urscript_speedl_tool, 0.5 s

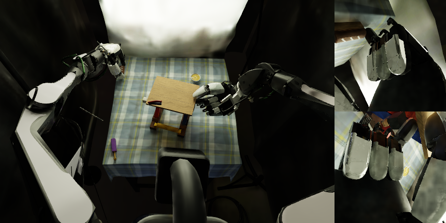R 100 617 411, -90 1 44, 1 -100 4, 14, tips 45 93 66, 45 52 70, 24 75 6, 38 73 -9, 50 73 -26. L -198 738 644, 72 70 -1, 1 0 100, 54, tips 36 -112 74, 38 -32 78, 23 -73 11, 38 -73 -4, 48 -73 -18. Camera 755, 1 86 50, 100 -1 0

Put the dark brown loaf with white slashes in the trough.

speedl(in_tool([0.002, 0.000, 0.000, 0.00, 0.00, 0.00]), a=5) # right
rq_move(202) # right
set_thumb([0.000, 0.000, 0.000]) # right
set_index([0.000, -0.002, 0.001]) # right
set_middle([0.000, 0.000, 0.000]) # right
set_ring([0.000, 0.000, 0.000]) # right
set_little([0.000, 0.000, 0.000]) # right
speedl(in_tool([-0.001, 0.001, 0.010, 0.00, 0.00, 0.00]), a=5) # left
rq_move(93) # left
set_thumb([0.000, 0.000, 0.000]) # left
set_index([0.000, 0.000, 0.000]) # left
set_middle([0.000, 0.000, 0.000]) # left
set_ring([0.000, 0.000, 0.000]) # left
set_little([0.000, 0.000, 0.000]) # left
